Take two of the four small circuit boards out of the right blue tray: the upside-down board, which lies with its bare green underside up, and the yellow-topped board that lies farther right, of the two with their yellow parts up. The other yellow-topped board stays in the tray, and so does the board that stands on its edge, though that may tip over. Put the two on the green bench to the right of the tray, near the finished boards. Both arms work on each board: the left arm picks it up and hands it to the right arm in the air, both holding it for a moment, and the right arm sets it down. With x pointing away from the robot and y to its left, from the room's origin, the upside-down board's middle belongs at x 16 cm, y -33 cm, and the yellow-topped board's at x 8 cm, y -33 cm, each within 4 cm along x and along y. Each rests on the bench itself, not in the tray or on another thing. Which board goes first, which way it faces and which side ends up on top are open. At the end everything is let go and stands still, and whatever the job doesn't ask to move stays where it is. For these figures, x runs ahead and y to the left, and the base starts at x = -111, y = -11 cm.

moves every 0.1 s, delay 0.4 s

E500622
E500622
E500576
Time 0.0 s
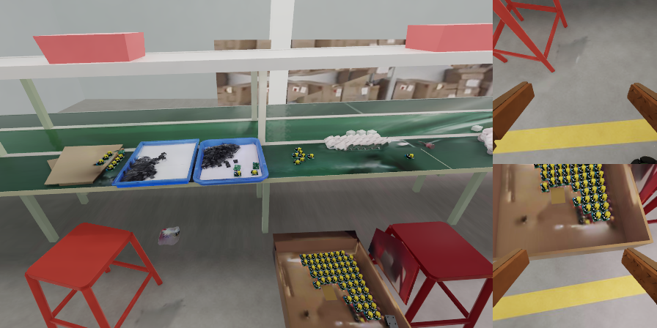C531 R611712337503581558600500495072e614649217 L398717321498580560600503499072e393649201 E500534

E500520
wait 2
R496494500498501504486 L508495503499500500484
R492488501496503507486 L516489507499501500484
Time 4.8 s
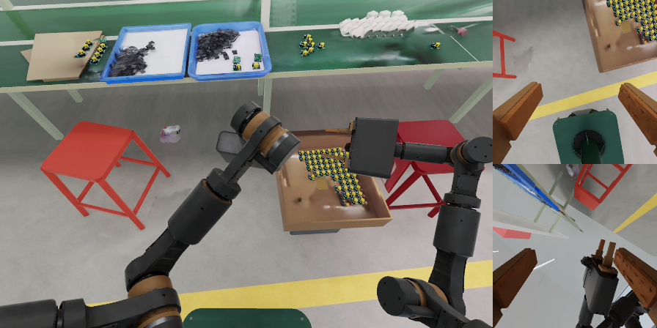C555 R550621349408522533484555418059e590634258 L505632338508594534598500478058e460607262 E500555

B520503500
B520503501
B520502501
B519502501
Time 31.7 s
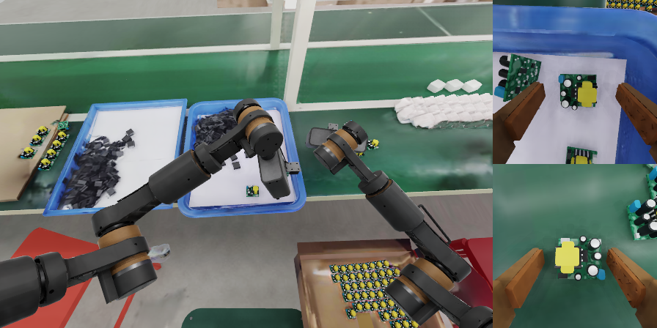C555 R564648373513582556598498480048e593624275 L525642332534594503509500400054e444603286 E500555

R499496498 L500504500e504504494
R499495498 L501502498499500500469
R499495499 L500500499500500500469
R499496499 L500500500500500500478
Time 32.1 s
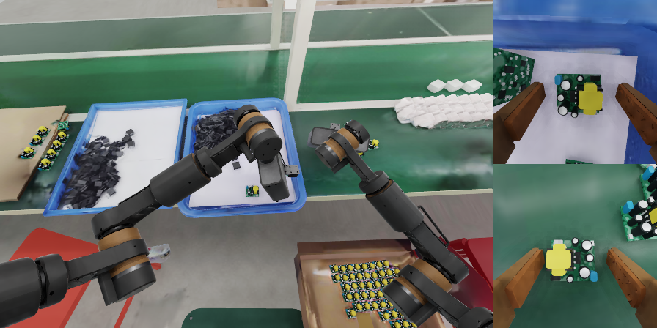C555 R565648373513582555598498479048e592624274 L525645333534594504509501400054e443604286 E500555

R499496498 L500500500500500500489
R498495498500501503500e492502497 L500500501500500500489
R498496498499501505500e490501497 L500500500500500500489
R498496497497501506500
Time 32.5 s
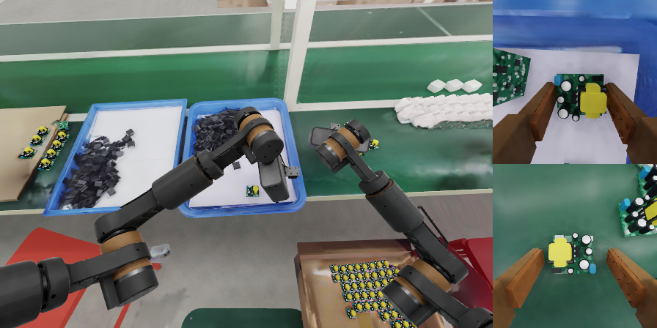C555 R566647371513582555598498479048e593624273 L527646331534594503509500400034e446605283 E500555

R498496497497502507500
R496494496496504511500 L500495500
R495492494494505516500 L500490500
R495491495494504516500 L501488500498498496490
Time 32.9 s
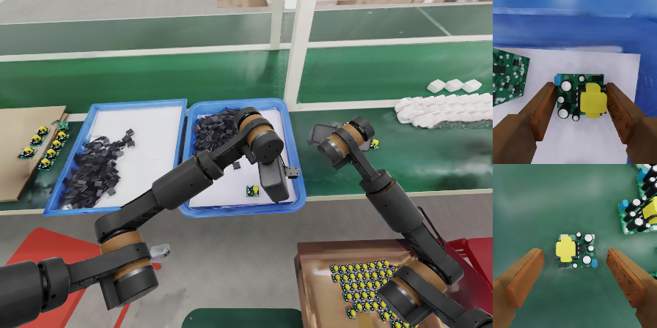C555 R564645371510584554597503477048e589624274 L525646332534594503509500400034e444605284 E500555

R496492495495504514500 L501486501497495492490
R497495497497503510500 L500490501498496494490
R497496496496503510500 L501491501496495493490
R495494494494504514500 L502488502495493490490
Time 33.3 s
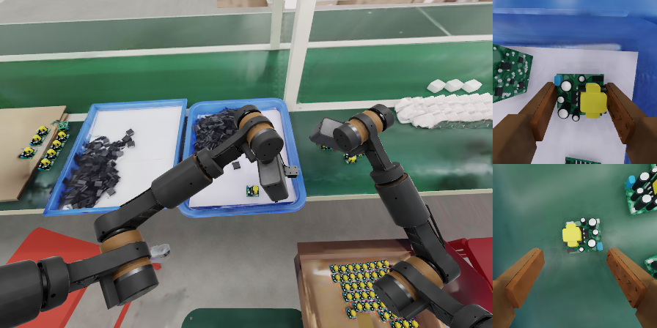C555 R562643368496588547594519471048e587624275 L525644332534594503509500400034e444605284 E500555

R496494497496503511500 L501491502496495492490
R497495496497503510500 L502491502496495492490
R496495494495504513500 L504488504495493490490
R497496496496503510500 L503492503496495492490
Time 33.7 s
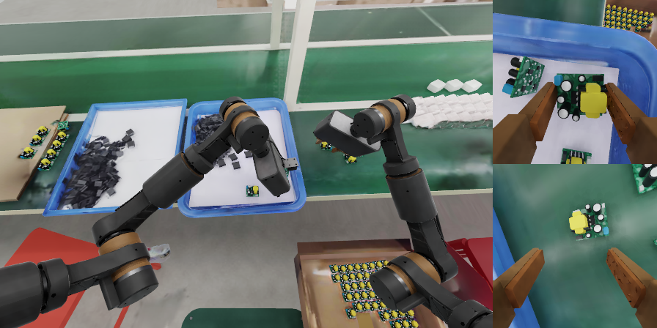C555 R560640366482590541587534464048e586623276 L526638333545589501516493402034e443607283 E500555

R496495497496503510500 L503492504496495492490
R494494495495504514500 L505489506495493489490
R497496496497504510500 L504492504496495492490
R497497496496503510500 L504494504496495492490
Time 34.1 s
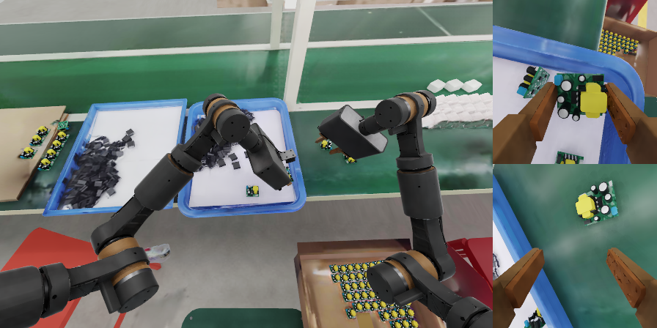C555 R558638364468588536578546457048e585623276 L527634334557582500523484404034e442610281 E500555

R495495494494504514500 L505491507495493489490
R497496496496503510500 L504494505496494492490
R496496496497503510500 L505494506496495492490
R494495494495504513500e503504496 L506491508495494490490
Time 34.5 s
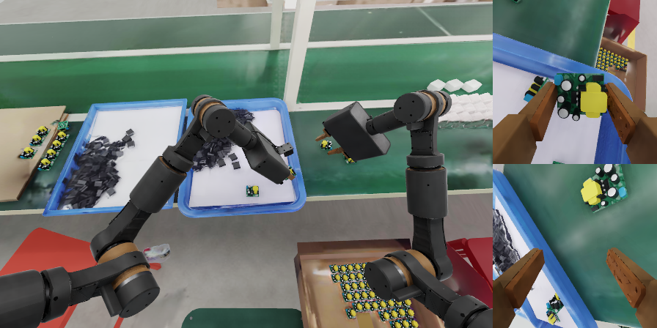C555 R556636362455583533567556450048e584623276 L529631336567574500528474407034e441612279 E500555

R496497496496503510500e506504497 L504494506496495492490
R498497496496503510500 L505494505496494492490
R496495494495504514500 L507492508495493490490
R497496496496503510500 L505495506496495492490
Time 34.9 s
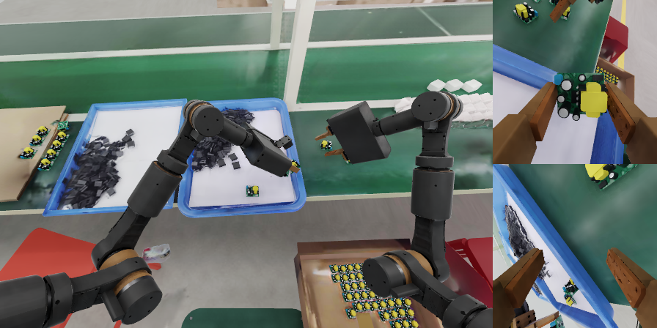C555 R553633360442576530553563443048e583623276 L531627339577564502532464412034e442614276 E500555

R497496496496503510510 L504495506496495492490
R495494496495504514510e503506493 L507492508495493490490
R496496497496504510500e506506493 L505494506496495492490
R498497495495504511500 L506494506496495491490
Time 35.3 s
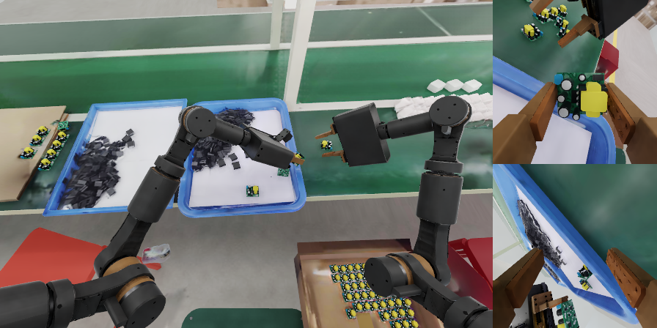C555 R554630357431567528539567436048e586625273 L535623341585553506534454418034e445616271 E500555

R495493494494504516500 L508491510494492488490
R495492495493505517500 L508491510493491486490
R496492496493505517500 L508491510494492486490
R497492496494505517500e498508488 L508492510494492487490
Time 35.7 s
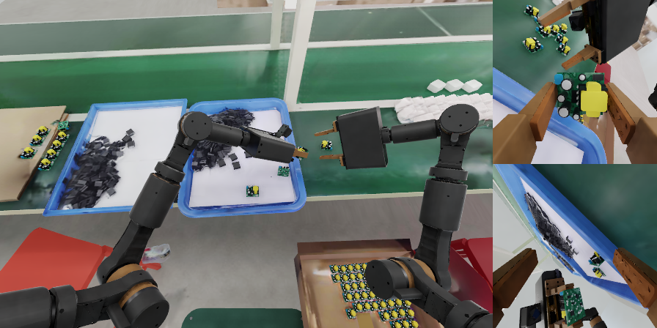C555 R551627355422556528523568430058e586626271 L538620344591541510534444424034e447617268 E500555

R497491497493506517500e499508486 L508491510493491487490
R498494497494504513500 L507494507495494490490
R500496499496503510500 L505496506497496493490
R500498500498502505500 L502497503498498496490
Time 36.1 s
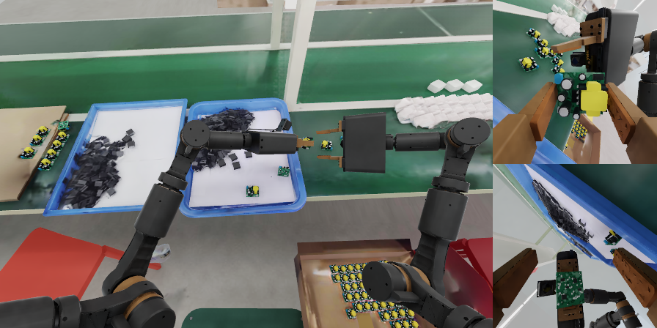C555 R549623353412537529501563423058e583628268 L542616349595523520530431435034e451617262 E500555

hold
hold
R500502500
R500502500
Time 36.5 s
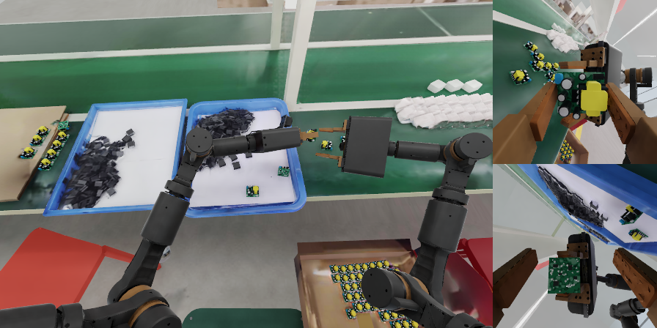C555 R549620352408522532485556419058e582630264 L544613352596511527525423442034e454617259 E500555

hold
hold
hold
R497497501500501499500
R493494501499502498500
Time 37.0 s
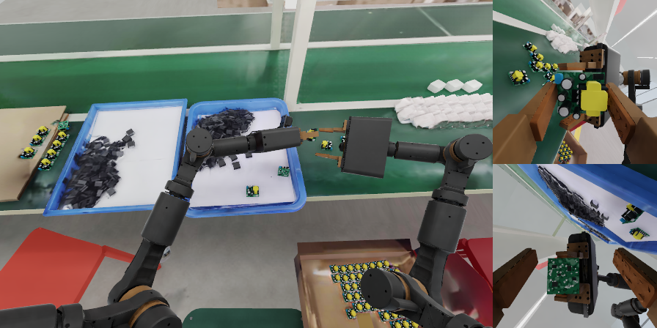C555 R549620352408522532485556418058e582630264 L544613352596510527524422442034e454617259 E500555

R492493500499503499500
R492493501500503499500
R492493501499502498500e500501496
R492493500499502498500e501502497
R492495499
R493495500
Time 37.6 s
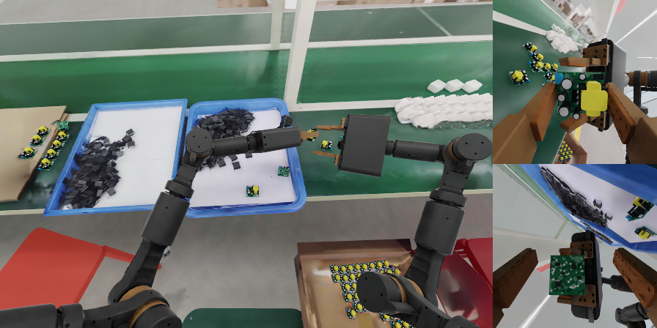C555 R547618352410524536483555418058e579630263 L544613352596510527524422442034e454617259 E500555

R495496500
R496496500
R497497500
R497498500e506503498
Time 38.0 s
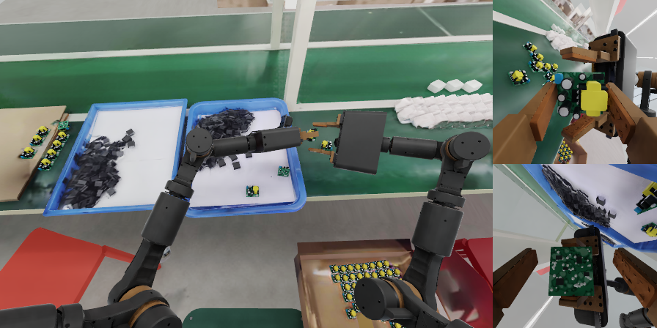C555 R543615352411526537482555418058e578630262 L544613352596510527524422442034e454617259 E500555

R498499500500501500464e507503498
R500501500500500499464
R500501500500500500474
R501500501500500500485
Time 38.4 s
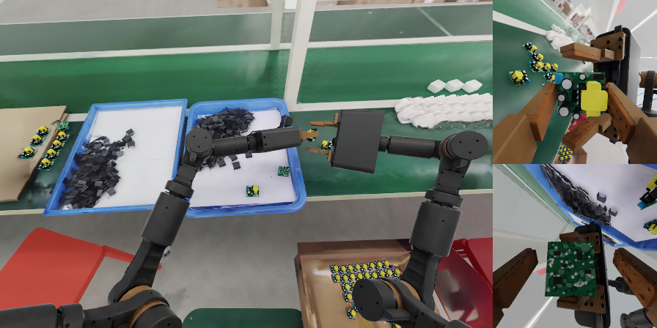C555 R541614352411526537482555418058e578630262 L544613352596510527524422442034e454617259 E500555

R500500500500500500491
R500499500500500500492
R500500500500500500492
hold
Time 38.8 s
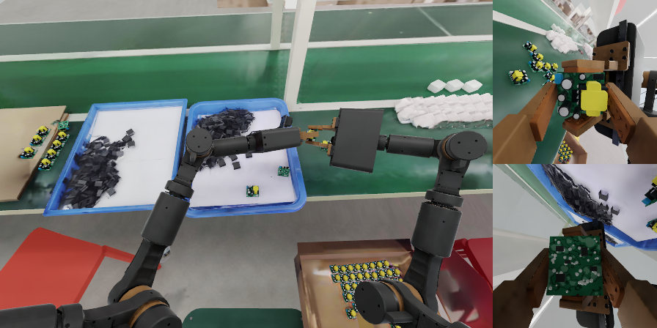C555 R541613352411526538481555419032e579630261 L544613352596510527524422442034e454617259 E500555

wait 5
L500500500500500500526
L500500500500500500526
L500500500500500500518
L500501500500499500506
hold
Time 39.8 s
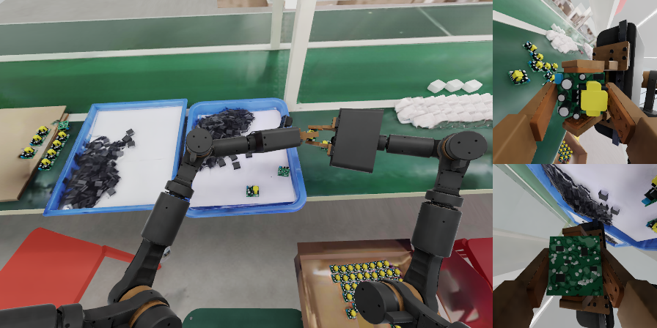C555 R541613352411526538481555419031e579630261 L544613352596510527524422442037e454617259 E500555

hold
hold
R505502499501499496490 L496499500
R511505499502497492490 L491497501
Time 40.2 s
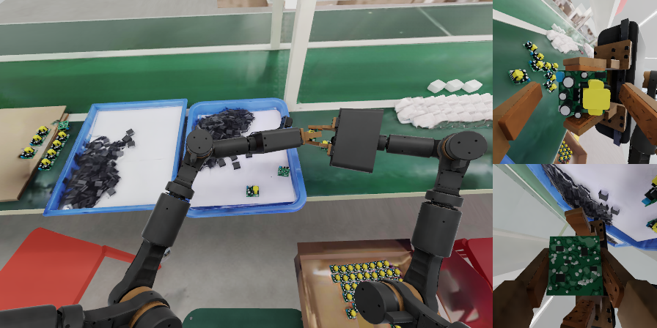C555 R541613352411526538481555419031e579630261 L545614352596510527525422443059e455617258 E500555

R512506500504496488490 L490497501
R512506500506495485490 L491498501
R511507499506495484490 L491498501
R511507500506495484490e523497509 L491498501
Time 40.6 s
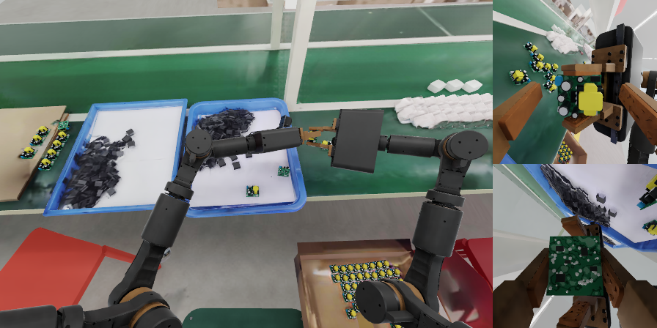C555 R542614352412529537484556418031e580630262 L544613352596510527525422442059e454617258 E500555

R510508500506494484490e523497509 L491498501
R511510500506495484490 L491498501
R510509500506495484490 L492499501
R509509500506494484490 L492499500
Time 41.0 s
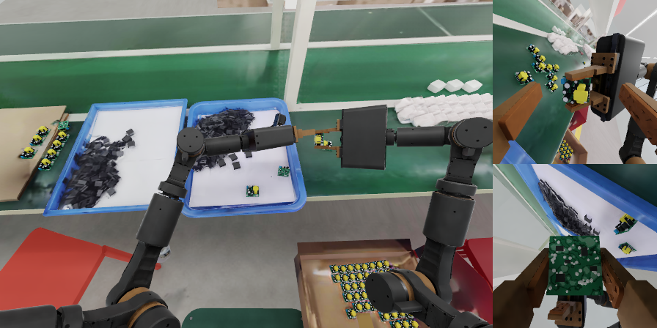C555 R547618352418546533504563423031e587629267 L540611352596510527525422442059e453618258 E500555

R509509500506494484490 L493498500
R509510500506495484490 L493498501e493503503
R508510501506495484490 L493499501e493503503
R508510500506495484490 L493500501
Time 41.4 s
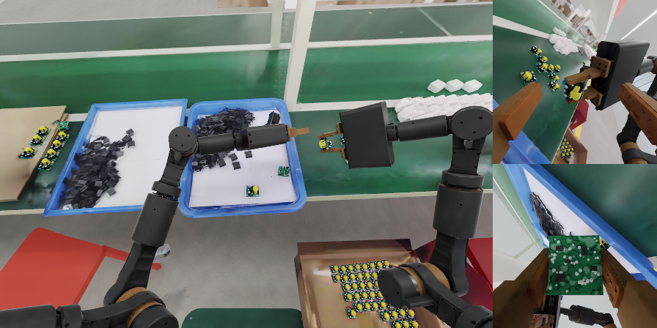C555 R552622352428562532527567430031e595628270 L536611352596510527525422442059e452619258 E500555

R508510500506495484490 L494498500
R507511499505494484490e512497503 L494499501
R507511500505494484490e511498502 L494499501
R508511500506495484490 L495499500
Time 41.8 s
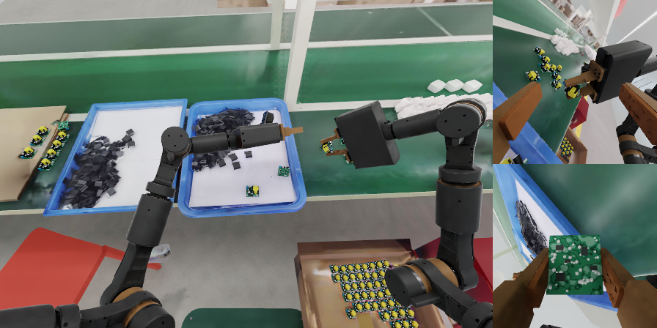C555 R555626352443575533548563439031e599626272 L533610353596510527525422442059e450621259 E500555

R507511500506495484490 L495499500
R506511500506494484490 L495499500
R506511500506494484490 L496499501
R506512499505495484490 L496499501
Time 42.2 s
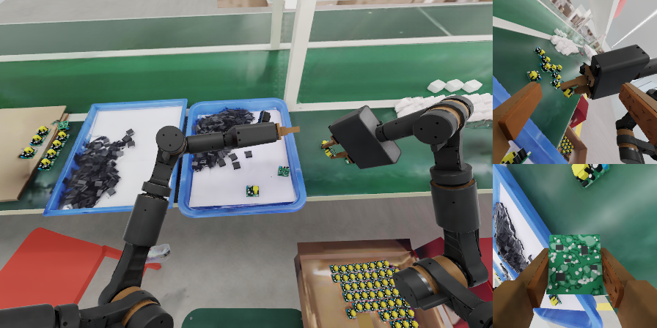C555 R559630352460584536568554450031e603625273 L531610352596510527525422442059e449621259 E500555

R505512499505495484490 L496499500
R505512500506494484490e498503494 L496500500
R505512500506494484490e498505493 L497500501
R504513499505495484490 L497499501
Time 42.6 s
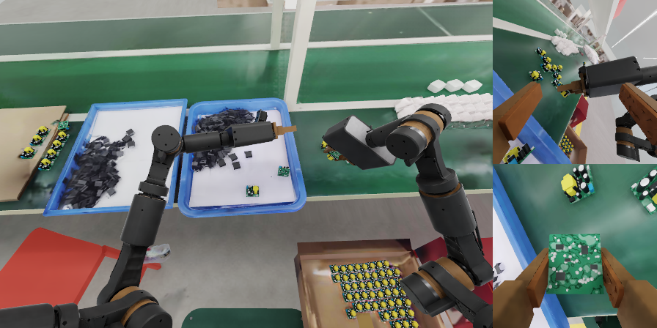C555 R562635352478589541583539460031e605625273 L529609352596510527525422442059e448622259 E500555

R503513499505494484490 L497499500
R504512500506494484490 L498500500
R503511500504496487490 L498500500
R502510499503497491490e498504493
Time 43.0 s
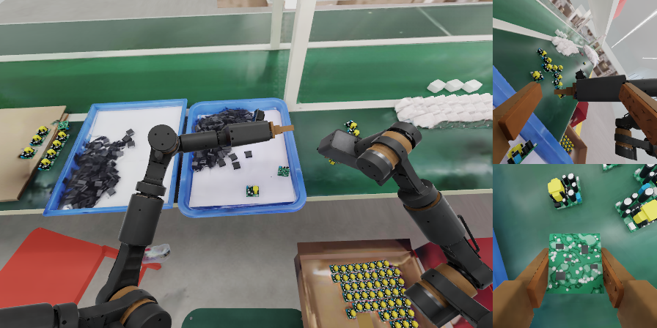C555 R564640352497588548593520470031e606626271 L527609353596510527525422442059e447622259 E500555

R501508499502498496490e497505492 L499500501
R500508499
R500505500 L499500500
R500504500
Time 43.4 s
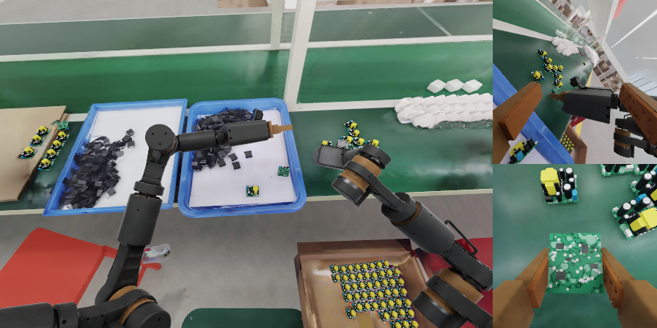C555 R566644352510583554597503477031e607626270 L526609353596510527525422442059e447622259 E500555

R500502499500500500518
R501500499500500500518
R500500500500500500511
hold
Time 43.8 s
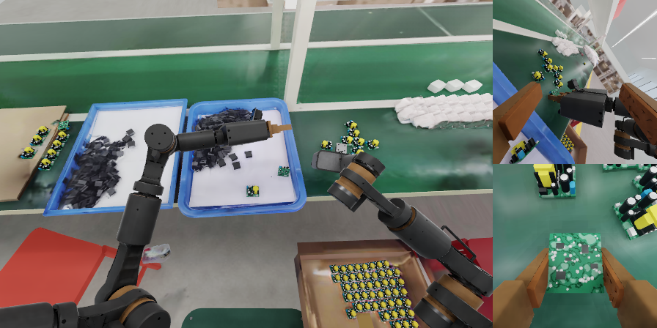C555 R566647352512582556598499479031e607628267 L526608353596510527525422442059e447622259 E500555

hold
hold
hold
R500493499 L498495498
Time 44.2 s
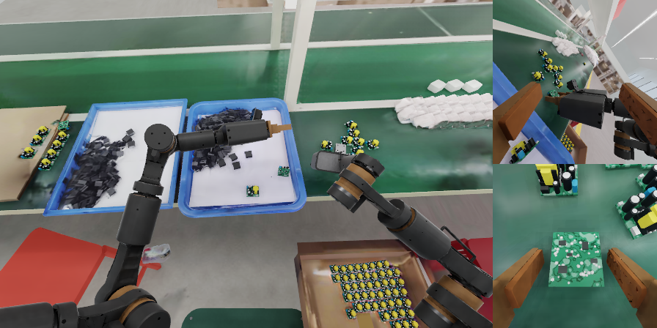C555 R566647352512582556598500480048e607628267 L526608353596510527525422442059e447622259 E500555

R500485498 L495490495
R501478496 L493486493
R501473495 L492483492
R502472492e488498505 L491482491
R503473490e487499503 L491481491
R502481490 L493485493
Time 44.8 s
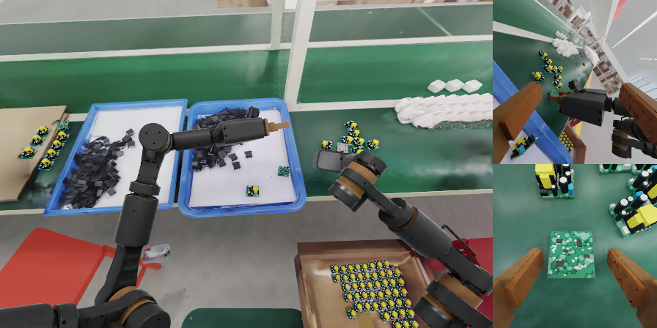C555 R567644351513582555598498479048e606627268 L523606352596510528525422443059e447622259 E500555

R503487492 L495489495
R502493496 L498495498
R500498500
hold
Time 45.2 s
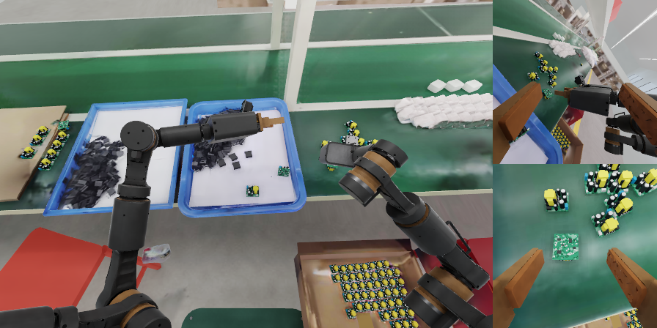C555 R568633347513582555598498479048e603626270 L520598348596510528525422443059e447622258 E500555

hold
hold
hold
hold
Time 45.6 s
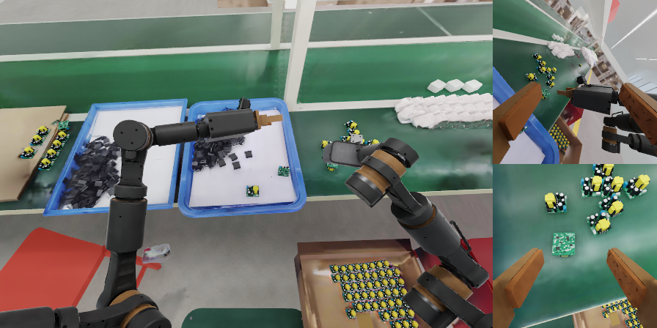C555 R569630346513582556598499479048e603626271 L519596347596510528525422442059e448622258 E500555

hold
hold
hold
hold
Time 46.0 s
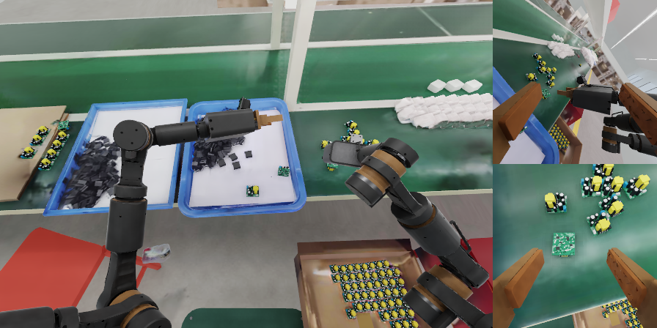C555 R569630346513582556598499479048e603626271 L519596347595510528525422442059e448622258 E500555

hold
hold
hold
hold
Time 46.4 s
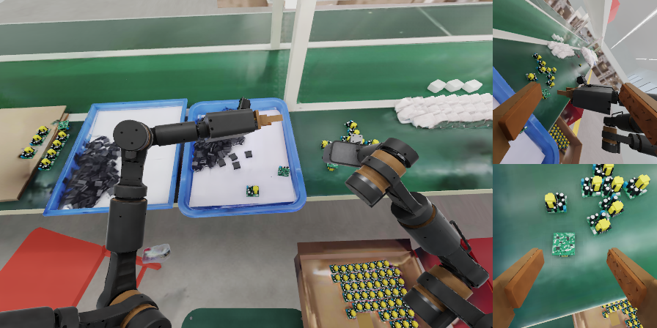C555 R569630346513582556598499479048e603626271 L519596347595510528525422442059e448622258 E500555

done
